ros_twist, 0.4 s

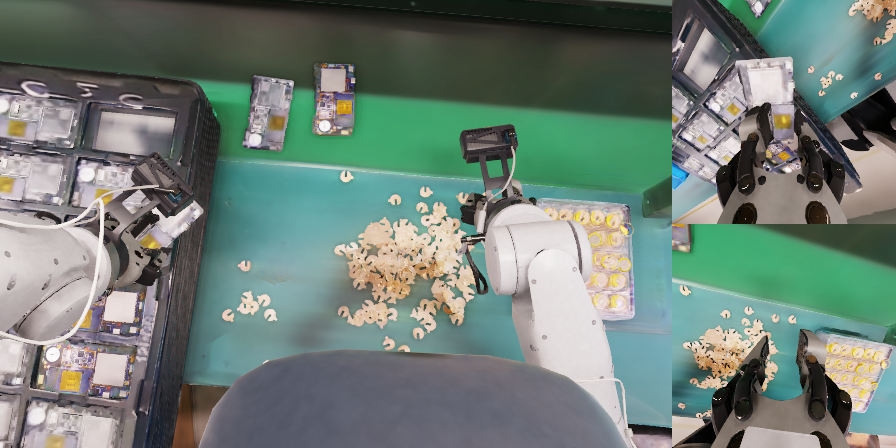R 440 -180 109, 50 4 -86, 20 -98 7, 38. L 319 268 207, 34 -15 -93, -65 -75 -12, 29. Camera 187 22 1028, 21 2 -98, 8 -100 0

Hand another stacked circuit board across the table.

right_twist: {linear: {x: 0.000, y: 0.001, z: 0.000}, angular: {x: 0.00, y: 0.00, z: 0.00}}
right_gripper: {position: 0.040}
left_twist: {linear: {x: 0.085, y: -0.208, z: -0.067}, angular: {x: -0.01, y: 0.01, z: 1.15}}
left_gripper: {position: 0.000}
